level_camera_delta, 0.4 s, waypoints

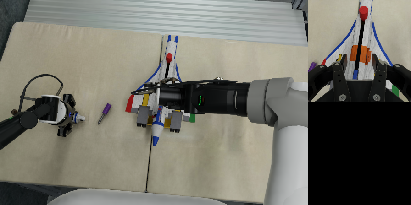R 37 788 393, -4 84 54, 100 7 -3, 51. L -280 941 349, 4 97 26, -11 26 -96, 36. Camera 962, 0 92 40, 100 0 0

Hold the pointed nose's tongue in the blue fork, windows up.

R499501498500500500501 L500501498499501501464
